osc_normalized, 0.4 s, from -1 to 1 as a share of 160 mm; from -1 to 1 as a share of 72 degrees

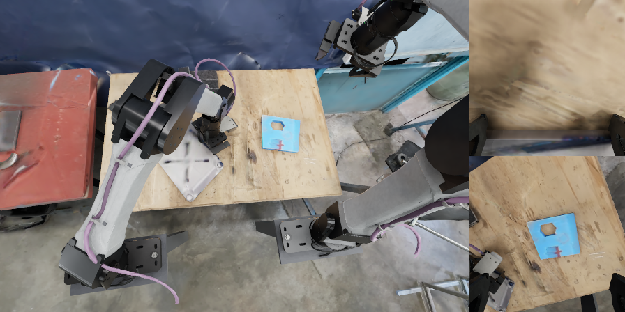R 387 -317 337, 23 6 -97, -45 -88 -16, 90. L 340 10 14, -4 8 -100, -88 -48 0, 90. Camera 59 -3 750, 28 -9 -96, -12 -99 6

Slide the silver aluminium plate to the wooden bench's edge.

[0.048, -0.033, -0.359, 0.029, 0.072, -0.106, -1.00, -0.104, 0.200, 0.005, 0.004, 0.003, 0.078, -1.00]
